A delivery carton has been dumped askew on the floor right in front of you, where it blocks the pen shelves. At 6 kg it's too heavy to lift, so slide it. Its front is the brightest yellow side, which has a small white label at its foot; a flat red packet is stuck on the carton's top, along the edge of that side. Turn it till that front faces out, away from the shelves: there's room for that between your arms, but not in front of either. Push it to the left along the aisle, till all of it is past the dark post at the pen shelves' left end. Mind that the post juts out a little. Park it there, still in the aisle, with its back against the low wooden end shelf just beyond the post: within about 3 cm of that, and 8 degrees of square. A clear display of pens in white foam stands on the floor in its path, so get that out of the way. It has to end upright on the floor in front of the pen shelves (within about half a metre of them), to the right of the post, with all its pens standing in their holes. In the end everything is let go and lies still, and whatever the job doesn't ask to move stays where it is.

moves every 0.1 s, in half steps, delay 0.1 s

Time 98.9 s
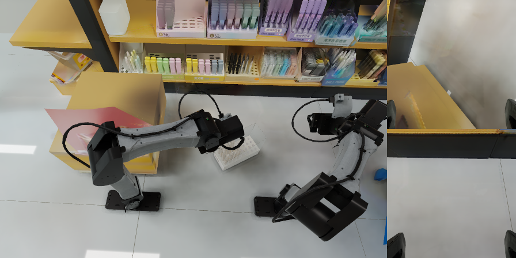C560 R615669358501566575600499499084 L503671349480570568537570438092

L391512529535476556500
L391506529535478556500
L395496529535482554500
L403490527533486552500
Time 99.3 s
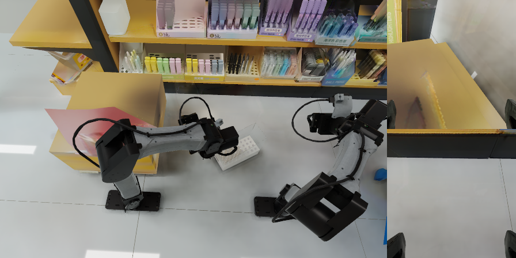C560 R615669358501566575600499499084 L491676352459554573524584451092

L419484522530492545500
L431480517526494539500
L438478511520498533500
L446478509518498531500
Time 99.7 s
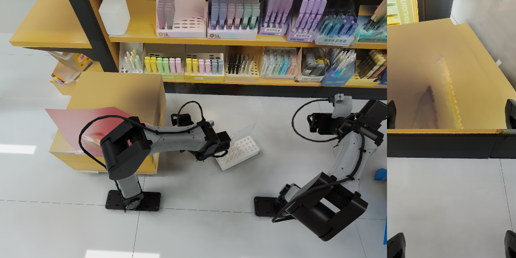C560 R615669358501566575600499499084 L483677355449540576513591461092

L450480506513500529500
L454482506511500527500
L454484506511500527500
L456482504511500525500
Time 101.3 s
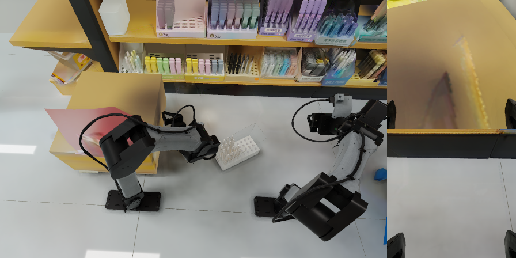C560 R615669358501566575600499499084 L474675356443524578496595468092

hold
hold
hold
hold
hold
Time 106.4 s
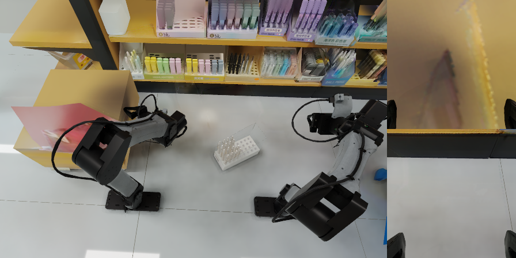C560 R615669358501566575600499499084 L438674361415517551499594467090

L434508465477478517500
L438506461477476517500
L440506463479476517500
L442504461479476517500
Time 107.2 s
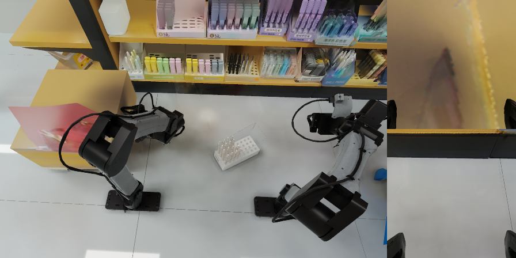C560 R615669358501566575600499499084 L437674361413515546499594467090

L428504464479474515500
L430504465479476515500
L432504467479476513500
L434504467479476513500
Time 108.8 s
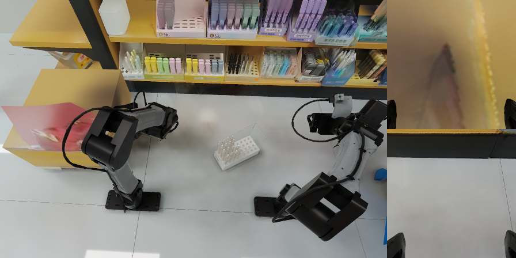C560 R615669358501566575600499499084 L429674362407512535500594466090

L420504468479470511500
L427504472481472511500
L426504470481474511500
L429504472483474511500
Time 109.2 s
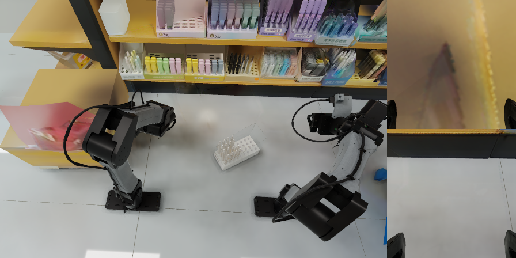C560 R615669358501566575600499499084 L427674362406511532500594465090

L433504475485478511500
L441504479484482509500
L451504478488486507500
L463506480490488504500
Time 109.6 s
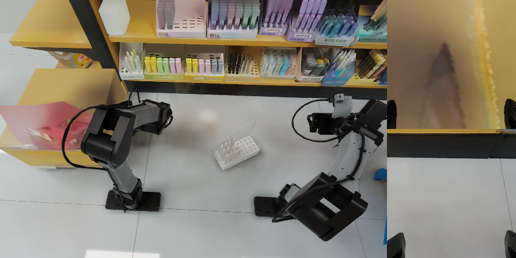C560 R615669358501566575600499499084 L424674363405511529500593463090

L467506478490490504500
L475506481492492502500
L479506485492494502500
L485506487494496502500
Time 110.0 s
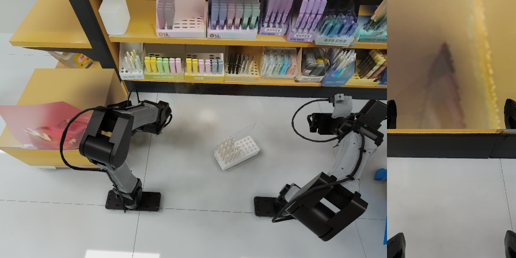C560 R615669358501566575600499499084 L424674363405511530500593463090

L490506491494498502500
L490504491
L490506491
L490504491
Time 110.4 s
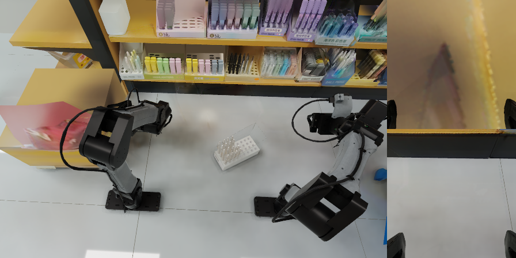C560 R615669358501566575600499499084 L424674363405511530499593463090

L490504491
L490504491
L500500500500500500500
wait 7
L508500498502502494500
L520500495503502490500
L524500491505506484500
L523502489505508480500
L517506489505512480500
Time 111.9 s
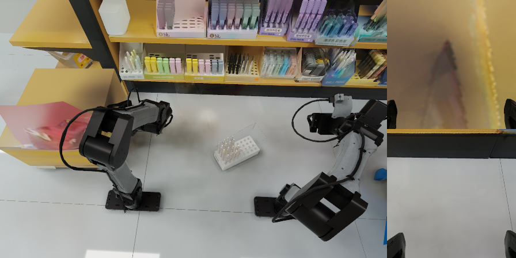C560 R615669358501566575600499499084 L425673362406514531503594465090

L512510491505514480500
L508514500505518482500
L508516508505522484500
L511514513507524486500
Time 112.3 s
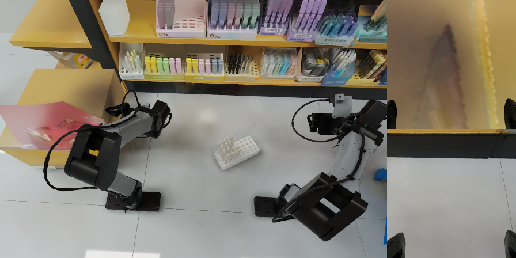C560 R615669358501566575600499499084 L425673358409520537508595468090

L513510515509526488500
L507508516512528491500
L507506514512528495500
L507502514516528499500
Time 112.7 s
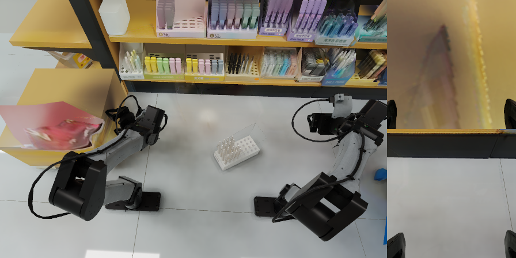C560 R615669358501566575600499499084 L425674357415521549507596471090

L505496514518528501500
L505492512520528505500
L505484512524528507500
L507482512522520507500
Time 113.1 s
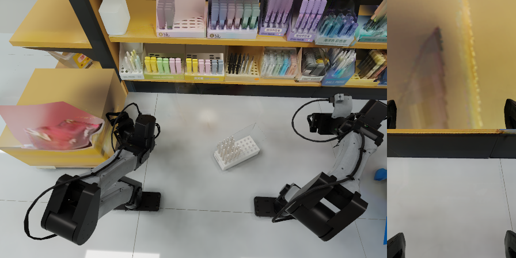C560 R615669358501566575600499499084 L424676356421516560501597475090

L509478514518514503500
L511474515516508499500
L513476513514506497500
L500482510512504497500
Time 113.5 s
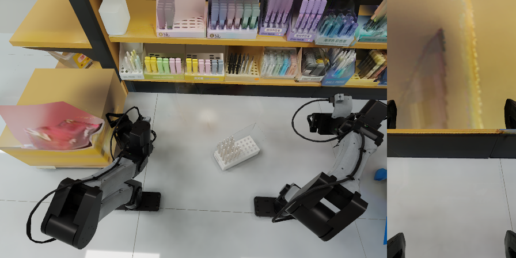C560 R615669358501566575600499499084 L424676356423512563498598478090

L488484509512502497500
L474484499512492499500
L463484484510480503500
L452482458508464508500
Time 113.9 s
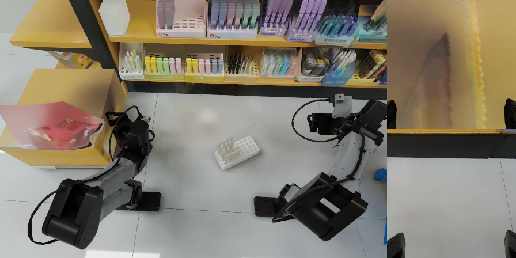C560 R615669358501566575600499499084 L424675357425512565499598480090

L441478435506450510500
L434478427507444512500
L428476419507440512500
L424476424507440512500
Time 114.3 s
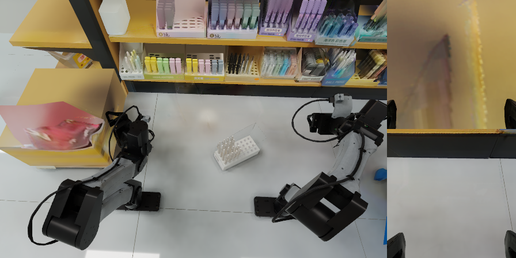C560 R615669358501566575600499499084 L424675357425512565499598480090

L420474424507440512500
L416474426509440512500
L414474426508442510500
L418474430510444509500
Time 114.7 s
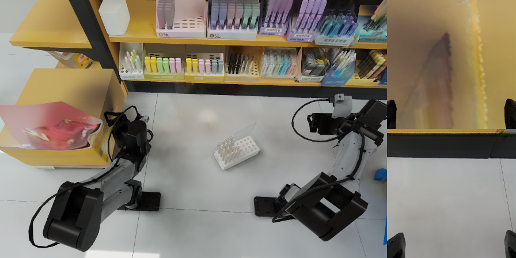C560 R615669358501566575600499499084 L422675357424512563499598479090

L423474432510446507500
L427474436510448507500
L427474438512450507500
L429474439512450507500
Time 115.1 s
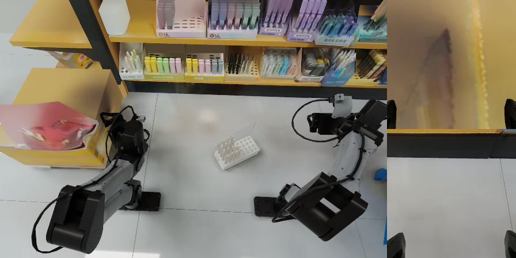C560 R615669358501566575600499499084 L419675356422512561499598478090

L429474441514452505500
L431474441514454505500
L431474443516454505500
L433474445516456505500
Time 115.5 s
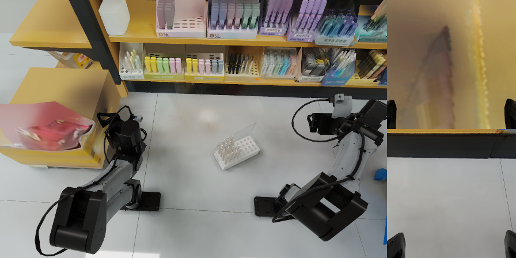C560 R615669358501566575600499499084 L416675355420512559498597478090

L433474447518456505500
L435474447518458503500
L431472445518456503500
L430468451522458503500
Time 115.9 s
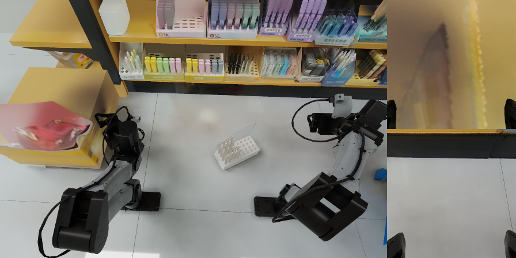C560 R615669358501566575600499499084 L415676354420514558498597474090

L413458450528454505500
L418454460532460504500
L500500500500500500500
L500500500500500500500
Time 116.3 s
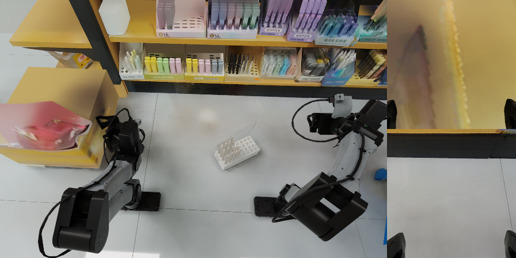C560 R615669358501566575600499499084 L412679353418517555498595469090

L528502497
L512496497
L510492502506500498500
L508486508510502498500
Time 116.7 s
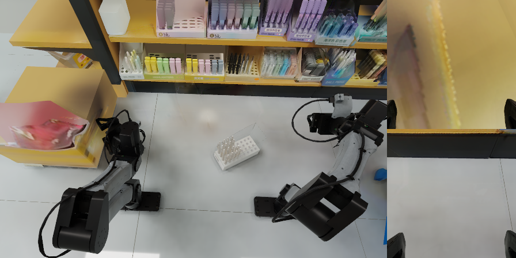C560 R615669358501566575600499499084 L414681352418519554497593464090

L510484509512504497500
L511482513512504497500
L511482513512504497500
L509484512512504497500
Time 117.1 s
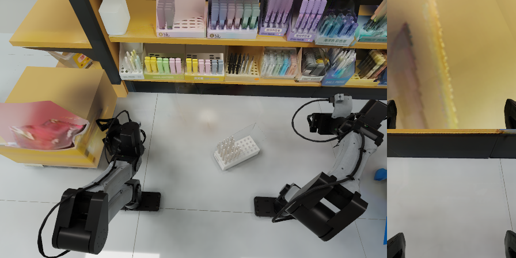C560 R615669358501566575600499499084 L414681352418519554497593464090

L506484510510502498500
L504488508508502498500
L502490506506502500500
L500496502
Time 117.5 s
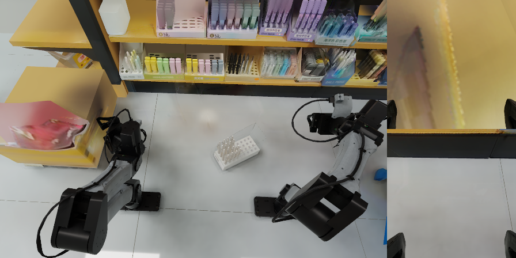C560 R615669358501566575600499499084 L415679353419517555498595468090

hold
L500504500
L500506498
L500508498
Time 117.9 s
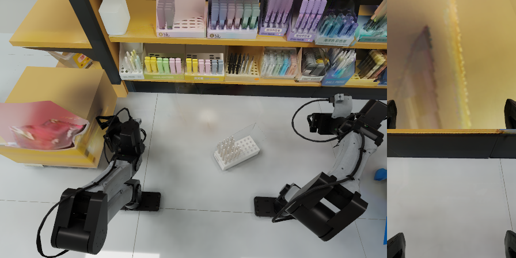C560 R615669358501566575600499499084 L415678353419516556498595470090

L500508498
L504500510504504498500
L507492522512506495500
L500484534520510493500
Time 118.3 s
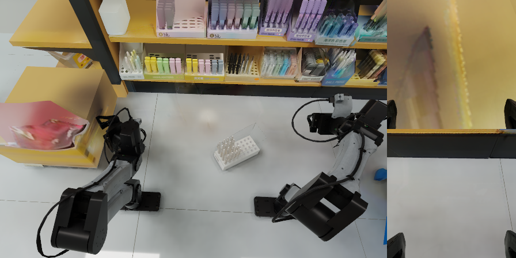C560 R615669358501566575600499499084 L415678354419516557498596471090

L494476542524512493500
L486468547530514495500
L485462553532516496500
L490466543526514499500
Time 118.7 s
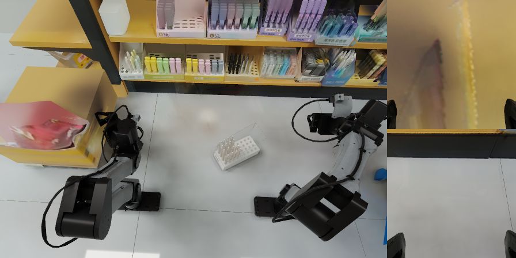C560 R615669358501566575600499499084 L413677359422513561500598479090

L498470532520512499500
L493472516516506499500
L484480507512500499500
L474482493508490500500
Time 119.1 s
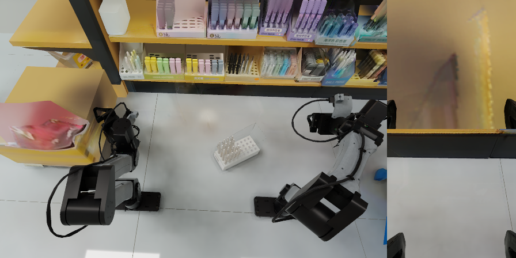C560 R615669358501566575600499499084 L412675362425509566499599485090

L461484478506478502500
L446482457506462502500
L435480437508450504500
L427472432516444503500
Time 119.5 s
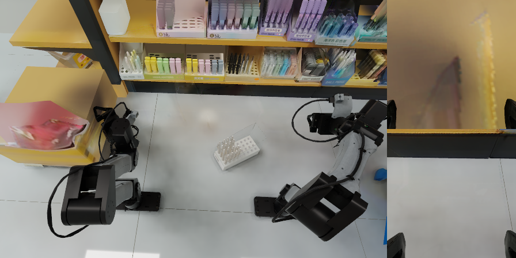C560 R615669358501566575600499499084 L412675363426509566498599485090

L418464428522440503500
L414462430526440503500
L413460432528440503500
L411460432528440503500
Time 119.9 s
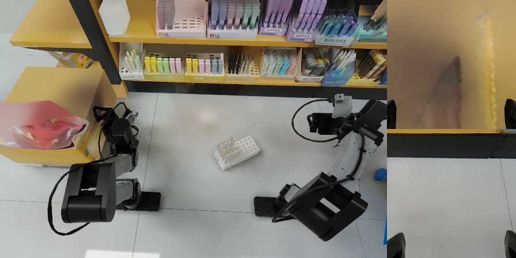C560 R615669358501566575600499499084 L411674363425508566499599487090

L409460432528442503500
L411460432528444503500
L411460432528444501500
L413460434528444501500
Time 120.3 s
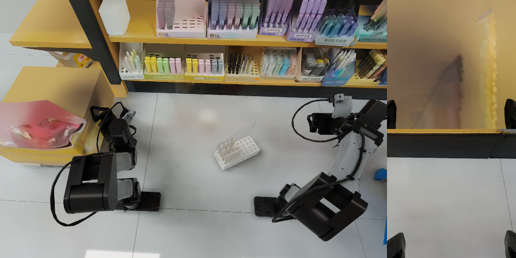C560 R615669358501566575600499499084 L409674363424506565499599490090

L413460434530444501500
L413460434530444501500
L413460436530444501500
L413460436530444501500
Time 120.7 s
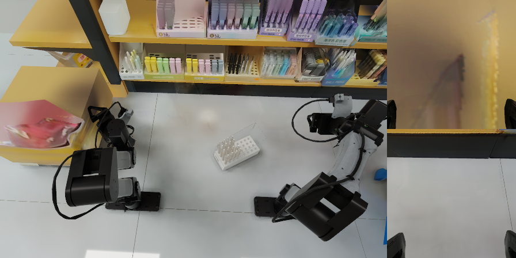C560 R615669358501566575600499499084 L407674364424504564499600493090

L413460436530444501500
L411460436530444501500
L395458433532440500500
L399458441532444500500
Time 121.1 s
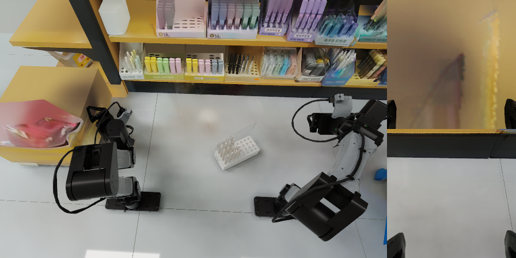C560 R615669358501566575600499499084 L407675364424504564499600493090

L383454434534438500500
L381454446534442502500
L397456445532444500500
L401454443532444500500
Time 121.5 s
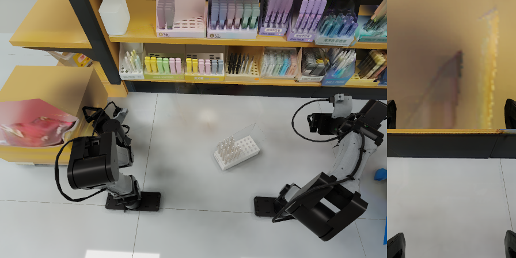C560 R615669358501566575600499499084 L402675364422502562499600496090

L397454449532446500500
L401456447530446501500
L407456445530448501500
L413458444530450501500
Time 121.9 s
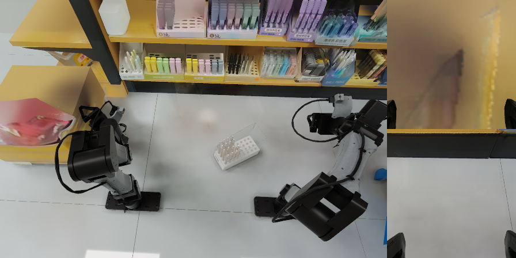C560 R615669358501566575600499499084 L398675365420500560499600499090

L413458444530450501500
L411458444528448501500
L411460444528448501500
L411460444528448501500
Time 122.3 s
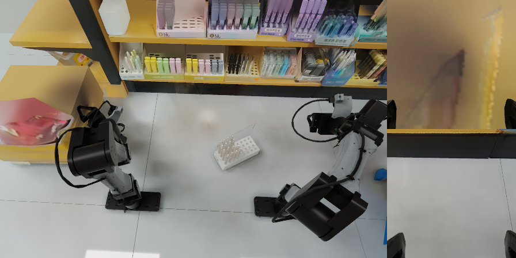C560 R615669358501566575600499499084 L396675366420499560499600501090

L411460444528448501500
L411462442526448501500
L409462442526448501500
L411464442524448501500
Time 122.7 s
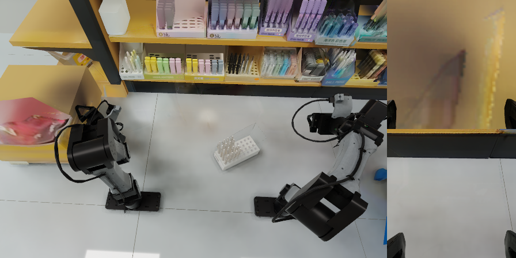C560 R615669358501566575600499499084 L395675366419498559499600503090

L407464443524446501500
L399464439524442499500
L401466445524446499500
L403468445522446499500
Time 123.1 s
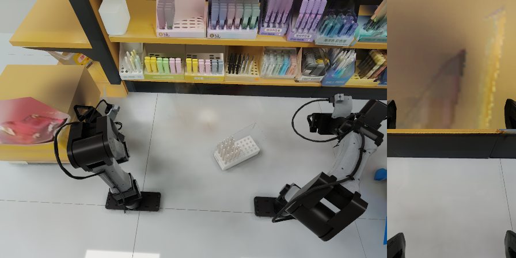C560 R615669358501566575600499499084 L392675367418497557500600504090

L407470443522448499500
L411474444518452499500
L411480446514454497500
L430480459514464497500
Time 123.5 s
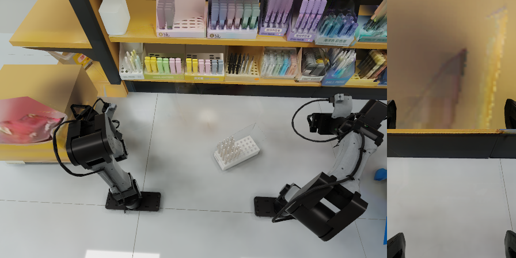C560 R615669358501566575600499499084 L390675367417497556500600504090

L444480469514472497500
L455480474514476499500
L461482482514480497500
L467482486514484497500
L472484491514488497500
L476484495512490497500
L480484499512494497500
L484486503512496497500
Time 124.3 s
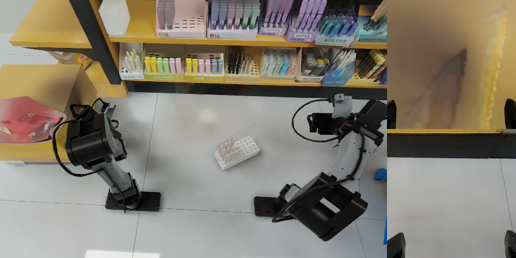C560 R615669358501566575600499499084 L390675368417497556500600505090

L488486507512500497500
L490488506510500498500
L490488506510500500500
L490490504508498500500
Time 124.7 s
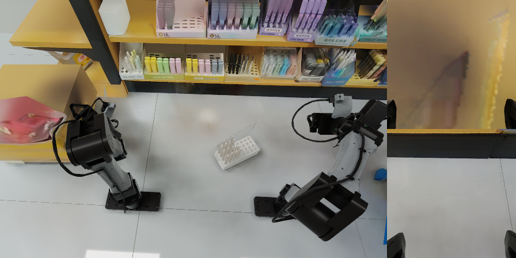C560 R615669358501566575600499499084 L390675368418497557500600506090

L490490502508498500500
L490492502508498498500
L500500500500500500500
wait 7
L528494501
L550488500
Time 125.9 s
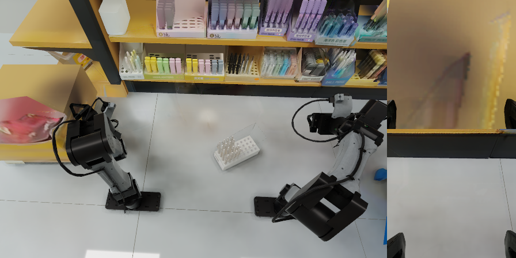C560 R615669358501566575600499499084 L390675368418496557500600507090

L562486497
L544494492
L529506487494492498500
L525512485490492498500
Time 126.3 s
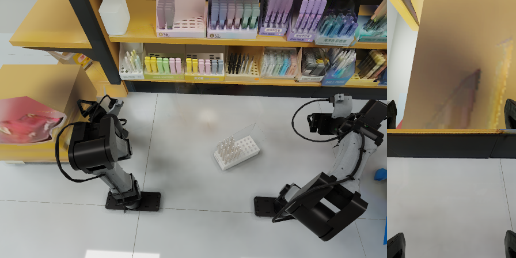C560 R615669358501566575600499499084 L398671370419493558499599510090

L531508486492494498500
L529506489492496498500
L521506489492496498500
L517510489492496498500
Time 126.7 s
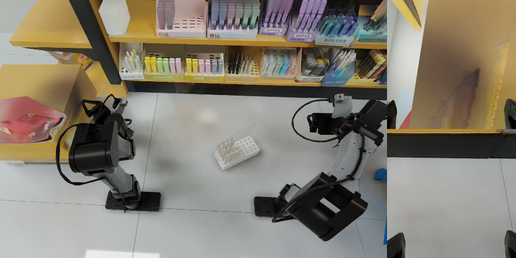C560 R615669358501566575600499499084 L403670369418494558499599510090

L518512491492498500500
L520512493492498500500
L520510493492498500500
L514508493494498500500
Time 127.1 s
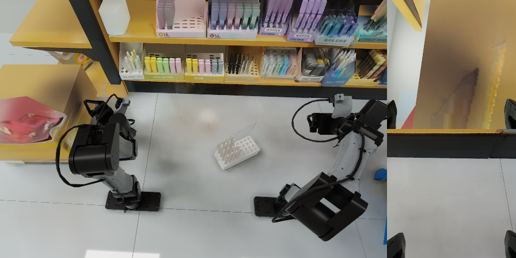C560 R615669358501566575600499499084 L406670369418494557499600509090

L508508492494498500500
L504508492494498500500
L506508494
L506508494
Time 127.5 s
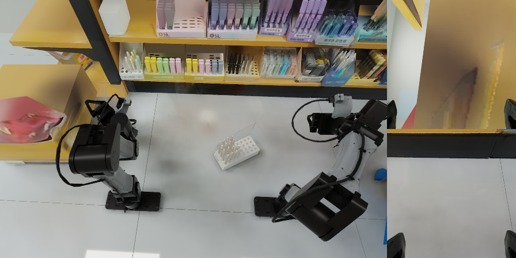C560 R615669358501566575600499499084 L406670369418494556499600509090

L506508496
L504506496
L502506498
L502504498
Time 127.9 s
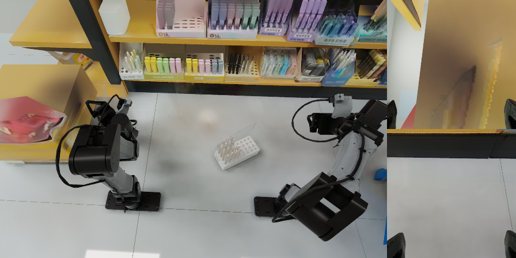C560 R615669358501566575600499499084 L407670368418495556499600507090

L500504500
hold
hold
hold
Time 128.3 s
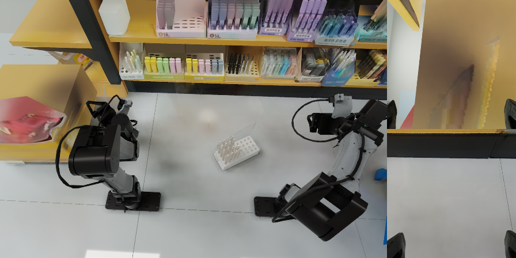C560 R615669358501566575600499499084 L407671368418496557499600506090

hold
hold
hold
hold
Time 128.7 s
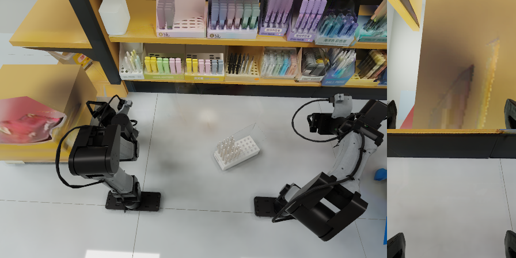C560 R615669358501566575600499499084 L407671368418496557499600506090

hold
hold
hold
hold
